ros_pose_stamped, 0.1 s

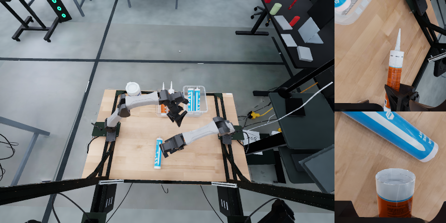R -99 -63 87, 16 12 -98, 86 48 20, 43. L 4 -42 199, -37 -48 -79, -62 -50 60, 74. Camera -291 23 1052, 41 0 -91, 2 -100 2
right_pose: {position: {x: -0.0994, y: -0.0631, z: 0.0870}, orientation: {x: 0.503, y: 0.858, z: 0.094, w: 0.036}}
right_gripper: {position: 0.0434}
left_pose: {position: {x: 0.0043, y: -0.0424, z: 0.1987}, orientation: {x: 0.864, y: -0.388, z: -0.074, w: 0.312}}
left_gripper: {position: 0.0740}

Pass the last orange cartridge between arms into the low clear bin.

right_pose: {position: {x: -0.0589, y: -0.0434, z: 0.1329}, orientation: {x: 0.373, y: 0.901, z: 0.174, w: 0.135}}
right_gripper: {position: 0.0322}
left_gripper: {position: 0.0739}
